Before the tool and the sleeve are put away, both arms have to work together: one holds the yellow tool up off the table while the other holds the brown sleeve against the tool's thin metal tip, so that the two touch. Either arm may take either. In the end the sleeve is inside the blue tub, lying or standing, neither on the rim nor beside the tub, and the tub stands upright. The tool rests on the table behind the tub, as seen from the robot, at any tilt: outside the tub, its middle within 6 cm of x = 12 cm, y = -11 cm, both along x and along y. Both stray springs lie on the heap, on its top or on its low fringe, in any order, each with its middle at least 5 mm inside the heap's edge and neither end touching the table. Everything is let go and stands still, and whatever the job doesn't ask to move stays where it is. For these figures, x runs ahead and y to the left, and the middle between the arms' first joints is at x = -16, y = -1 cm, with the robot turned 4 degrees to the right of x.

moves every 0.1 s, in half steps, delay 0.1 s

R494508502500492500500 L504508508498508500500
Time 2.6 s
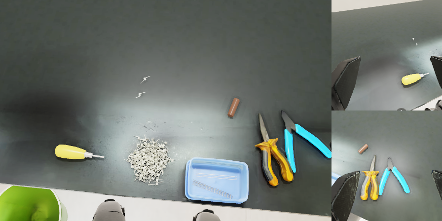C570 R570614283477561576595499530082e577604215 L431615279544528585589498455082e425629212

R488516505500482500500 L509518514494516500500
R478532509502464500493 L518536527490534505495
R471542514506450498493 L526550537486546509495
R465548518508440494490 L530560538487556513493
R463550518509438489494 L532564534487558515495
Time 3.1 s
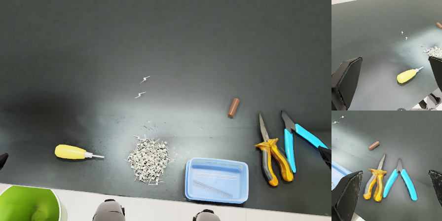C570 R565620285459560569586500550074e577605214 L435621283561533572577495436077e422626216

R463550520511438485492 L532564526489558519493
R461548520513438481494 L533562520491558523495
R463548520513440477492 L533558510493558526494e481462547
R463548520511440475494 L530556504496558528500e483458547
R465548520510442471492 L532550498498556530494
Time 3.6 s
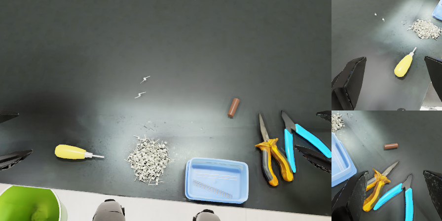C570 R557629290439560552555485582062e578605220 L442634288579549537543498410068e418621227

R467550520508444469495 L534544494500554528500
R471552516506448466493 L529546486498552536494
R471550518504448462495 L527544482496550538500e494456538
R475548517502450458492 L525540485496546536495e496454540
R477542521504452458495 L525536489496544530500
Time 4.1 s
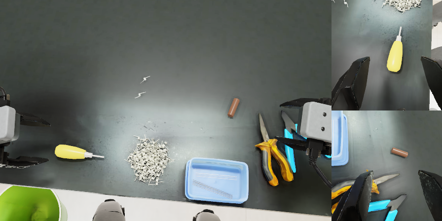C570 R548637296436571531512469594050e577607234 L449644286573569504504501400059e416615237

R479538523503454454493 L522526495497532518500
R479532525503454454495 L508524498497522514500
R481526527503454452493e474488568 L502512498498510508500
R483524527501456452500e470480566 L500502504500504504500e498476508
R483522527499456450494 L498494504e498466504
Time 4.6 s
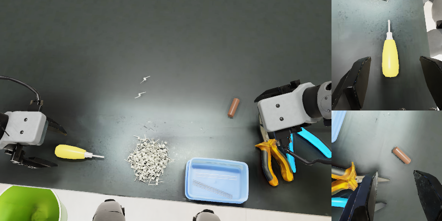C570 R543644302454588515469468590040e572610249 L452649285563576488485497401057e417613243

R479524527497456450500 L502490506
R486516531497458448494 L504494504
R488512533497460448500 L502490508506500498500
R488514531497460454494e441470555 L500490508506500500500
R488518529498458462500e441470549 L500494506e500478502
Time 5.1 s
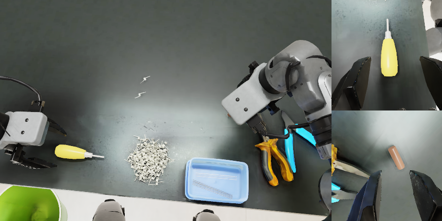C570 R538648308485599503433488574031e562608263 L452649285563577488484497401057e416609244

R491516521499466474500 L500496504e500478502
R491512513497474484500
R497498510502488492500 L502504496
R497490510504494496500
R496486508506496498500
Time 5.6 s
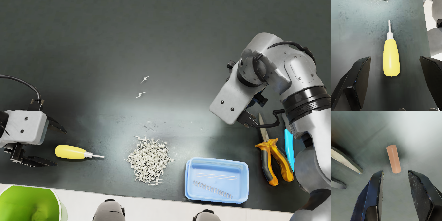C570 R536653311500600498420501560028e553605270 L452648285563577489484498401057e416607244

R496486508506496500500
R494484508506496500500
R494486508
R494488506
R496494504
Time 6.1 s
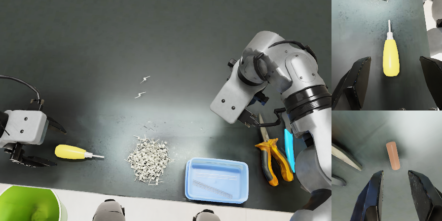C570 R537652311500600499420501559028e553605270 L452648285563577489484498401057e416607244

R498496502
hold
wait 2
R500510500 L502512500
R500522500 L504524502500498500500
R500548496 L506548504500496500500
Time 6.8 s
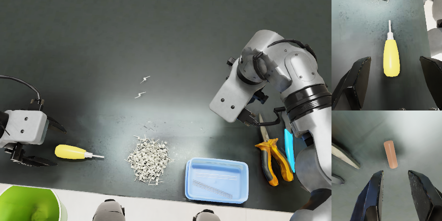C570 R536651312500600501419499558028e553604270 L453649286563577489485499401057e416607244

R502568494496498500500 L508568504500494502500
R504558496e494514502 L504562500
R504542498e494504502 L500546498
R508522496 L498524498
R502510496 L498514496
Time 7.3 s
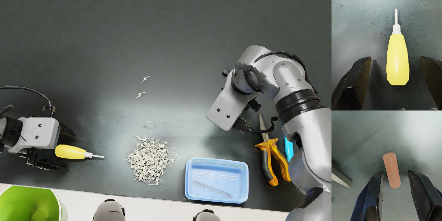C570 R536661312500600500417500556028e552607270 L454658287564577492487500401057e417612245

R500504498500502502471 L498508496498500500460
R502504498500502500471 L500506496498500500460
R502504498500502500485 L500504496498500500460
R502504498498502500487 L500504496498500500475
R502504498498502500487 L500504496498500500475
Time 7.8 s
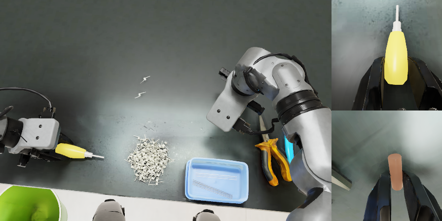C570 R536662312500600501418500557013e552607270 L454659287564577492488499401026e417613245

R502504498498502500487 L500504496498500500475
L500504498
L500504498
L500504498
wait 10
R498494496498506502490 L506486500500498498490
R496484494498514504490 L510470501500498496490
R491466490496530508490 L545454512499494488490
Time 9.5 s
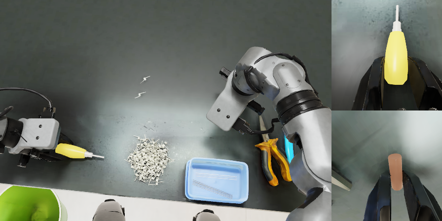C570 R536662311500600500419500559013e553607270 L454659286564577491489498401026e417613245

R483448491497544512490 L580440528503492480490
R473446487497552516490 L612452538503490476490
R469452484497556518490 L624472539501490476490
R467460480497558518490e521468487 L628488537499490476490
R467468478495558518490e517468489 L624492537499490480490
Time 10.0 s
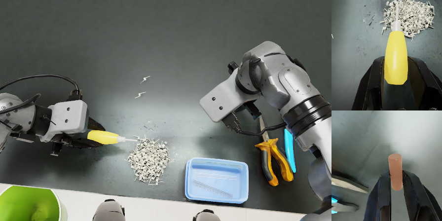C570 R533654308491600497444497583013e558605267 L474652292575566496495499400026e421617251

R467476476495558516490 L612492536499490482490
R465484476493556516490 L602492534501490484490
R467478480497558514490 L572492526501492490490
R467476482499558516490 L547492521504494494490
R473476481499554514490 L521490515
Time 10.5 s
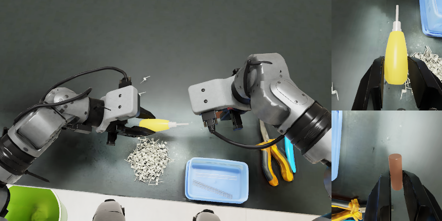C570 R526651302479598498484499599013e560601265 L496651298583556499501497400026e430626261

R475478483499550514490 L513490509
R481480491501536510490 L504488508
R486484495500526508490 L506486508506502498490
R492488500502512504490 L506486506506502498490
R494490504504504502490 L506486506506502498490
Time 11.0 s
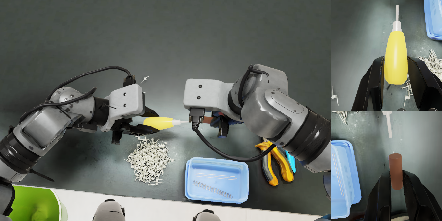C570 R522649298473596502514502599013e561602265 L497652299583556501503497400026e432626262

R496490506 L504488504
R496490506 L504490502
R498490506 L502494500
R498490508
R498492506
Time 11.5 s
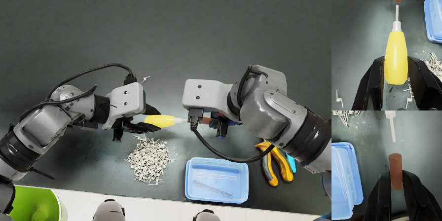C570 R522648298472596502515502599013e561602265 L498650300584555501502499400026e432626262

R498494504
R500494504
R500496502
hold
hold
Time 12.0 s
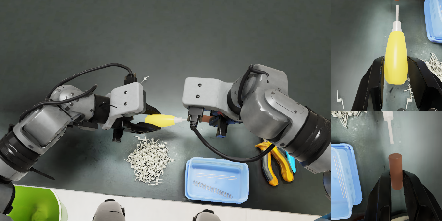C570 R522647299472596504514501599013e561602265 L498650300584555501502499400026e432626262

hold
R494502500
R490504499
R482504499
R480504501
R480502499
R484500501
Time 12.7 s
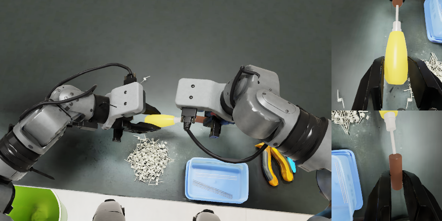C570 R519648299472596504514500599013e559602266 L498650300584555501502499400026e432626262

R488500499
R490500501
R492500498 L504500498
R490500499 L504500498
R490498499 L504500498
R490498499
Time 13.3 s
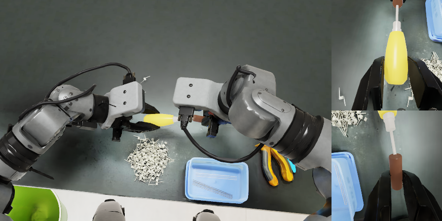C570 R518648299473596504517500599013e558602267 L498650300583555502503499400026e432626262

R490498499
R492498500
R494498500
R494498500
R496498500
R496498500
R496498500
R496498498
R496498498
R496498498
R496498498
R496498500
R496498500
R496496498
R496492498
R492490498
R488490499
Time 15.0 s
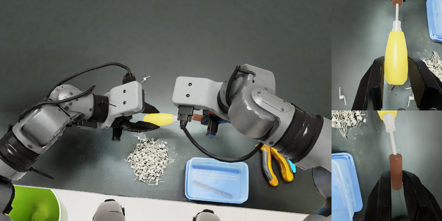C570 R518648299473596505516499599013e558602267 L497650300583555502503499400026e432626262

R486494499
R484496497 L502498498
R488498497 L504498496
R490500497 L506496496
L504498498
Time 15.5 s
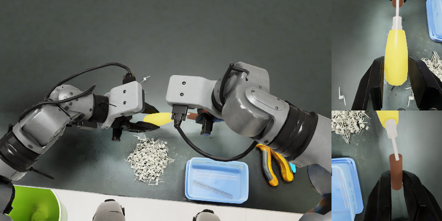C570 R515646299472596505513499599013e556602268 L498650300584554501502499400026e432626262

R510502499498506498490 L492504504
R512502501498508498490 L490504505
R512502501498508498490 L492504504
R510502501498506498490 L494502504
R508504500
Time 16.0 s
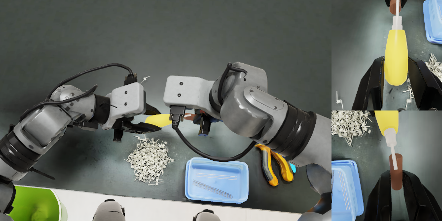C570 R514646299471596504513499599013e556602268 L498650299584555501502499400026e432626262

R506504500
R504502498
R504502498
R502502498
hold
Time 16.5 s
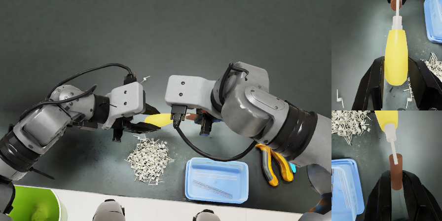C570 R515646299472596505515500599013e557602268 L498650300584555501502499400026e432626262

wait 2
R512504493
R521506487
R529504452499490488490
R528498420501480478490
R530496392500472466490 L506502500500500508490
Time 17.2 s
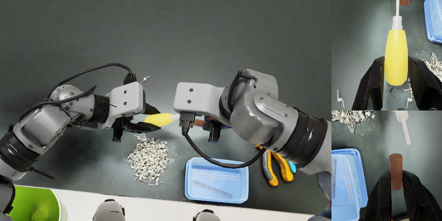C570 R520647294476597503513500599013e559601266 L498650300584555501502499400026e432625263

R529496380500468462490 L512502501499500516490
R526518396498474466490 L528508500498500532490
R525542414498480470490 L538514498497502546490
R519562443495490480490 L542522498495500556490
R512572459491496490490 L538528500493498562490
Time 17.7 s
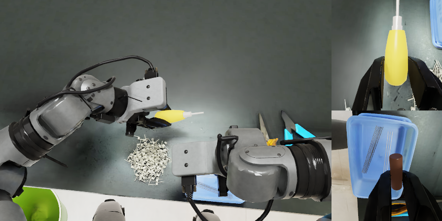C570 R525650275498600502493498600013e560596265 L504648301572569501500501400026e439621270

R505558488 L534536502492494565490
R502536498e498502502 L530538506494492564490
R500516506e496482502 L516552507495492546490
R502508498 L505562510498492530490
R502508494 L494552508499494514490
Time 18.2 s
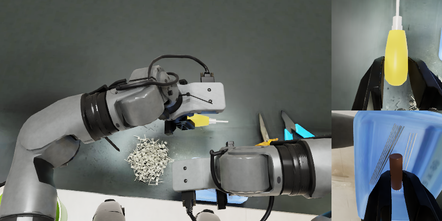C570 R526659272500600501492499600013e559598266 L514654301541591499500498400026e460611280

R500504498 L498532504500498506490
R500502500498500498514e496484502 L496516504502498502517
R502502500498500498509e496484502 L500508502502500502517
R500502496498500500507 L500504500502500502515
R502504496 L500504498
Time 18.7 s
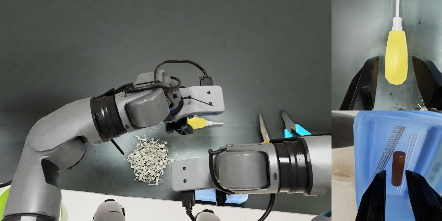C570 R526659272501600500492500600022e559596266 L513659302537593499503498400039e462614280

hold
hold
hold
hold
hold
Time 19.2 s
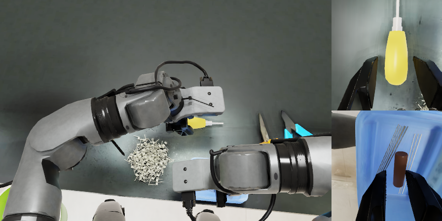C570 R526660271501600499493501600022e559596266 L513659302537593500503499400041e462614280

hold
hold
R504480500 L490486501
R508462500 L480470501
R514438505500500504500 L453442513500498498500
R518428507497498510500 L433424520498494496500
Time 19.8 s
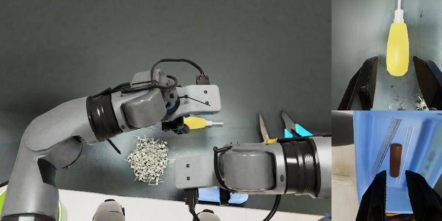C570 R527655272501600500494500600022e561593264 L510657302536593500503499400041e459612280

R522446529499496524500 L414442547500484492487
R524472537496494532500 L413470565499480490487
R527490551496494538500 L418502571499480488487
R529494558498494542500 L420522571500482492493
R534492566499494546505 L443530547500490496500
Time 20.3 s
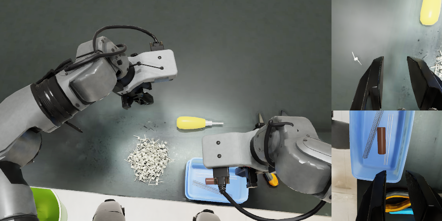C570 R532646278479598497495502600022e570587250 L492650314540592505516498401026e447607278

R534490570501494548505 L462526532
R532488566502496544500 L481514515
R531486562502498542500 L488506509
R521484547502498532500 L494500504
R512484535503500524500 L494498502
